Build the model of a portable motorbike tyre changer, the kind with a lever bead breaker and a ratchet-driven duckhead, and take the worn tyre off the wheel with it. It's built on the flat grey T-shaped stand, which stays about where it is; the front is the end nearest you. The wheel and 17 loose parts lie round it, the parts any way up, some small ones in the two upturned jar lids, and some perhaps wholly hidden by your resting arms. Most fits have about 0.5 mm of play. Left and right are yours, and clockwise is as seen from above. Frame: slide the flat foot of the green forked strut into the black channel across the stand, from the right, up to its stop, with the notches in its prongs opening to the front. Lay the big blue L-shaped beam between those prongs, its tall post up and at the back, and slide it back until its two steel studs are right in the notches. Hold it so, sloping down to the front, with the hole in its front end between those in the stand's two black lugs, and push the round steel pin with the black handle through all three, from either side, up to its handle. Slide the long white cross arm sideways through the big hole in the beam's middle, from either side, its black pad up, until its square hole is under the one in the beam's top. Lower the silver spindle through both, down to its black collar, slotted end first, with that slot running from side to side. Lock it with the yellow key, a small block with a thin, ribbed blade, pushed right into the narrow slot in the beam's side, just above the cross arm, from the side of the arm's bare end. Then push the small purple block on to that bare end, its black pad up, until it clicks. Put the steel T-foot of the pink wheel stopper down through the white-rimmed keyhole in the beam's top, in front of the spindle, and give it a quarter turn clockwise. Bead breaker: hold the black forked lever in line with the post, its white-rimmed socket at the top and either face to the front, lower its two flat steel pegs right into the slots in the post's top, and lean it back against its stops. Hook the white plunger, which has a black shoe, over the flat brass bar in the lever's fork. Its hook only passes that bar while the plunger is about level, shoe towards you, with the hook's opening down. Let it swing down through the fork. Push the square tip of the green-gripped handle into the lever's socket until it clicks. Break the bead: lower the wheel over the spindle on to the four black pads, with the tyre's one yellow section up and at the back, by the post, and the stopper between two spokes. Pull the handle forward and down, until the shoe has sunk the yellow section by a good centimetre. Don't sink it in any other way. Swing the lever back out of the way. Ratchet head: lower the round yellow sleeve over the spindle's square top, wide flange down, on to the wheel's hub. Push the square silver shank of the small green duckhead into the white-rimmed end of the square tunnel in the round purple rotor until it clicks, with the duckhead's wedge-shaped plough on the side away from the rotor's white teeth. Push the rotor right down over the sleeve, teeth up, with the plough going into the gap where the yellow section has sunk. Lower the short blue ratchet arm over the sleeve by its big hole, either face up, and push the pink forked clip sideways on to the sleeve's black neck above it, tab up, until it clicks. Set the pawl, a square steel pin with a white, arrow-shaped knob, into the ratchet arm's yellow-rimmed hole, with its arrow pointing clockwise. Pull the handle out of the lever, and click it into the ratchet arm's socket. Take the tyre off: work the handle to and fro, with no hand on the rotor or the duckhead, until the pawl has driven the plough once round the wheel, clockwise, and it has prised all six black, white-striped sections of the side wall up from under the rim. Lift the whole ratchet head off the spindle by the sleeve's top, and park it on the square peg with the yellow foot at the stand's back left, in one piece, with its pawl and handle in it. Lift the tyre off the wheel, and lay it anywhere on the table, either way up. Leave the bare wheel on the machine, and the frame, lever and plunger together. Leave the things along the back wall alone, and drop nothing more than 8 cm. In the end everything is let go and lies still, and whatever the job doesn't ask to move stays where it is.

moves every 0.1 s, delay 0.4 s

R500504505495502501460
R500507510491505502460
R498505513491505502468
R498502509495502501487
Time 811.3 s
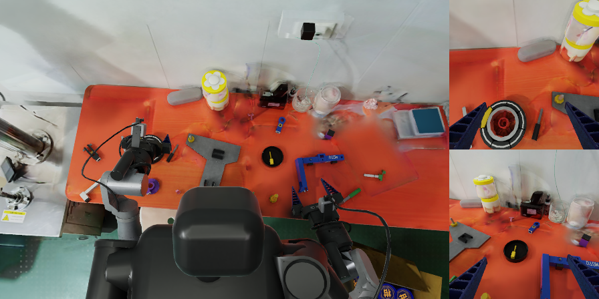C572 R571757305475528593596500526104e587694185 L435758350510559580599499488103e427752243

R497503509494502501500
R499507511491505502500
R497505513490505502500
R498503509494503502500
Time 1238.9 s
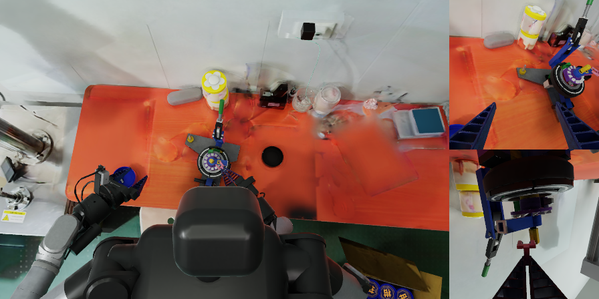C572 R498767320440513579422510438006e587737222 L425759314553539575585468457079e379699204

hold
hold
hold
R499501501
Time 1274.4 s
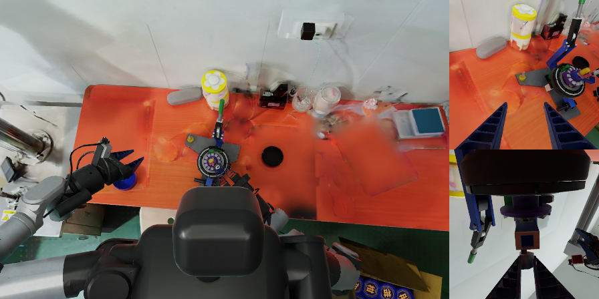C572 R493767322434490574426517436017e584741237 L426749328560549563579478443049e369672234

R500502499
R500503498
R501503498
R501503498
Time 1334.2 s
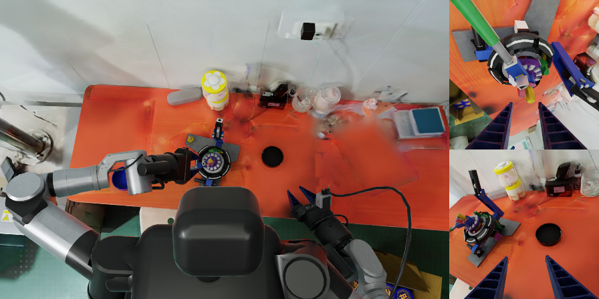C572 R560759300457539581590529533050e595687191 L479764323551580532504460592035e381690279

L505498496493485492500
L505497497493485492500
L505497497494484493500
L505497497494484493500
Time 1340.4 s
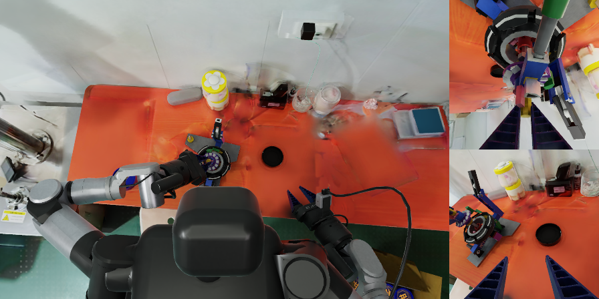C572 R560759300457539581590529533050e595687191 L487763325550575544448485584014e385707279

L502494499
L502493499
L502491498
L502494499
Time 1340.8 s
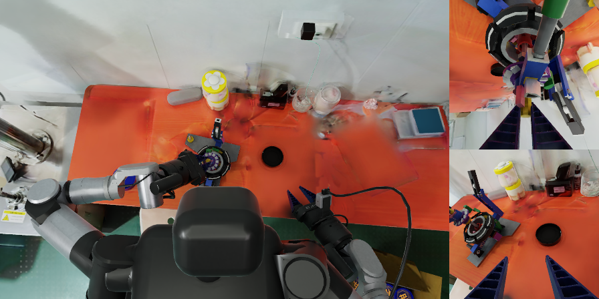C572 R560759300457539581590529533050e595687191 L486761325550575544448485584014e385706279

L502496500
L502497501
L502497501
L502497501
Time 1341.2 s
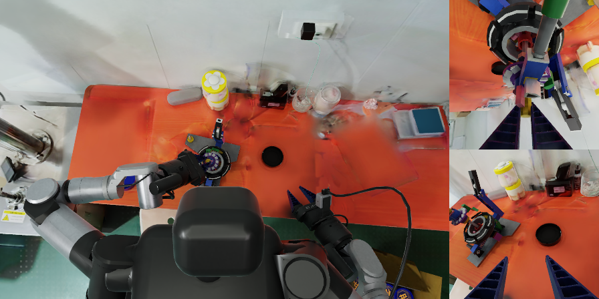C572 R560759300457539581590529533050e595687191 L486759324550575543448486584014e384705279

L502497501
L502497500
L501498500
hold
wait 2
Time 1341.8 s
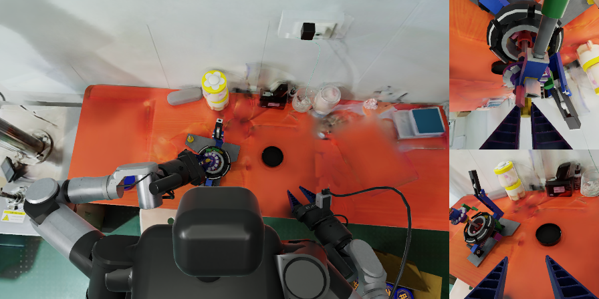C572 R560759300457539581590529533050e595687191 L487759324550575543449485584014e384705279

L497489500
L493479500499500500490
L486488513497500501490
L480502524496500502490
L475509531496498502490
L483506520497498501490
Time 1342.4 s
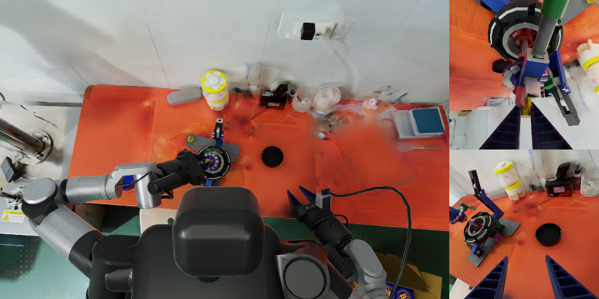C572 R560759300457539581590529533050e595687191 L486756324550575543449486585014e384702279

L485509521497498502490
L485513525496500502490
L481516531495499501490
L487510521497498501490
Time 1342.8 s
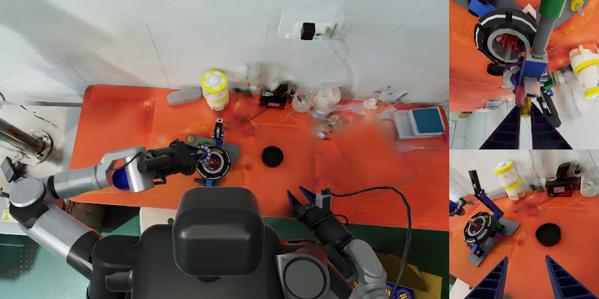C572 R560759300457539581590529533050e595687191 L479756332549578538449490585014e381695278

L488512521497498501490
L489516524496500501490
L485519531496498502490
L490513521498498501490
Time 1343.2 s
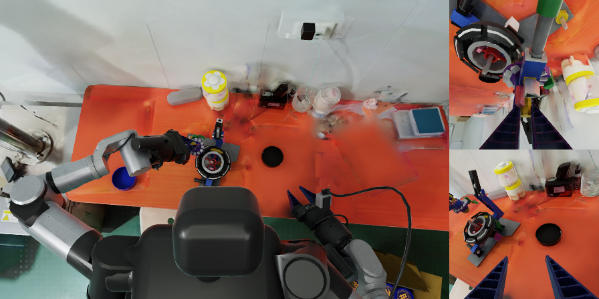C572 R560759300457539581590529533050e595687191 L472760341547581534449494586014e382695280

L491513519498498501490
L492515520497499501490
L491515521497499501490
L492512517497499501490
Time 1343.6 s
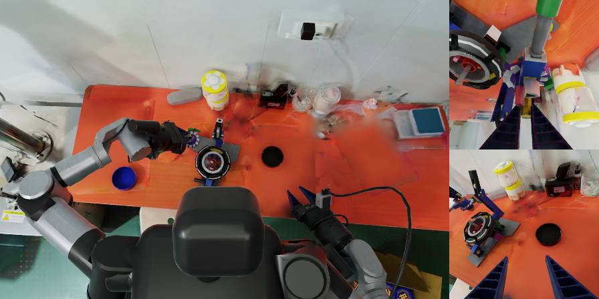C572 R560759300457539581590529533050e595687191 L468766350546583531448496585014e385697283

L493510513
L496505508
L498507504
L500508502
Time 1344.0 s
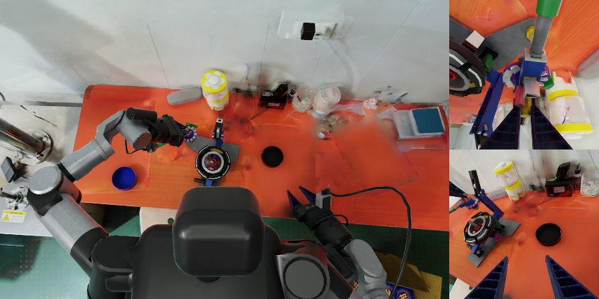C572 R560759300457539581590529533050e595687191 L464771358544585529448499585014e389700287

L500509501
L499509500498499500490
L499509500
L499508500
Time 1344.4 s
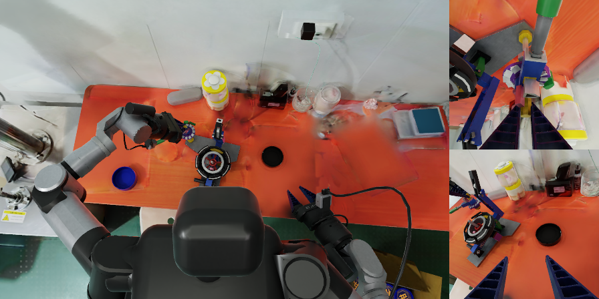C572 R560759300457539581590529533050e595687191 L463774361544585528447499585014e391701288

L499508500
L500507500
L500505499
L500503499
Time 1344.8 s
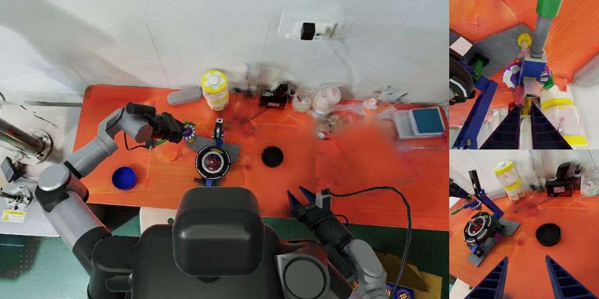C572 R560759300457539581590529533050e595687191 L463776362544586528447500585014e392703289

L500502499
L500502499
L500502499
L500502499
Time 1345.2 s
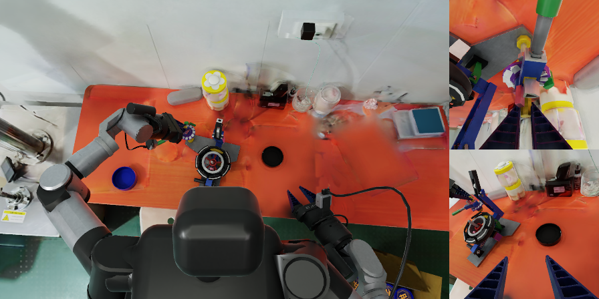C572 R560759300457539581590529533050e595687191 L462778362544586527447500585014e393703289

L500502499
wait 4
L502501500500501501490
L504503500500502502490
L505503501500502503490
L503501502
L501499501
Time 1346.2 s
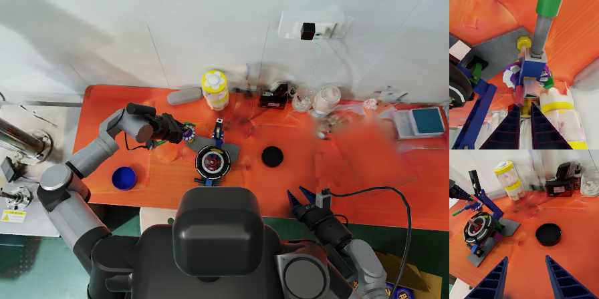C572 R560759300457539581590529533050e595687191 L463779362544586527447501585014e393704289

hold
hold
hold
hold
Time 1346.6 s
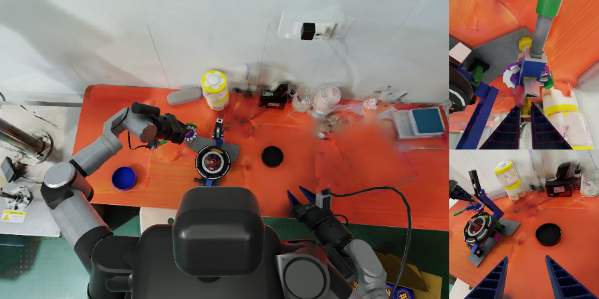C572 R560759300457539581590529533050e595687191 L464780362542587526448500586014e395704290

hold
hold
hold
L500499501
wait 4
L500501500
L500502500
L500503500
L501503499
L501504499
L500504499
L500505499
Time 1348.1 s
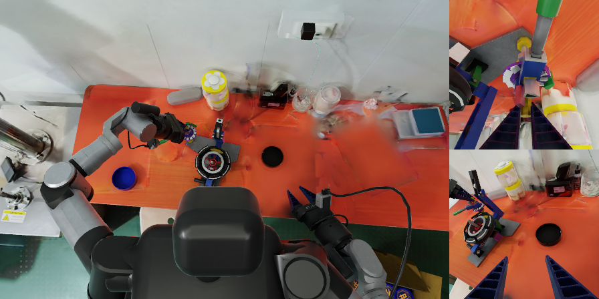C572 R560759300457539581590529533050e595687191 L464780362542587526448499586014e395704290

L500507499
L500508499
L500507499
L500507500
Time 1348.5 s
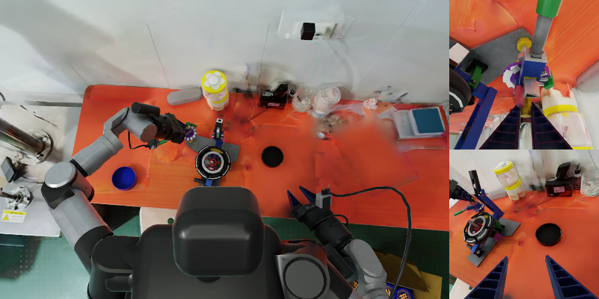C572 R560759300457539581590529533050e595687191 L464780362542587526448499586014e395704290

L500508500
L500506500
L500505500
L500506500
